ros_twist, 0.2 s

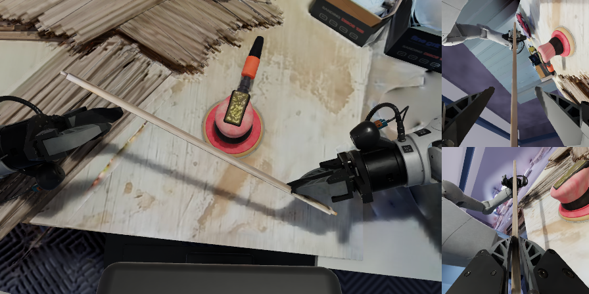R 195 -116 133, -25 95 -17, 56 0 -83, 11. L 281 168 193, 26 -95 16, 53 0 -85, 82. Camera 110 -3 815, 21 1 -98, 3 -100 0

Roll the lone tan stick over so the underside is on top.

right_twist: {linear: {x: -0.004, y: 0.001, z: -0.003}, angular: {x: 0.00, y: 0.00, z: 0.00}}
right_gripper: {position: 0.000}
left_twist: {linear: {x: 0.003, y: 0.001, z: 0.007}, angular: {x: -0.02, y: -0.06, z: 0.00}}
left_gripper: {position: 0.082}
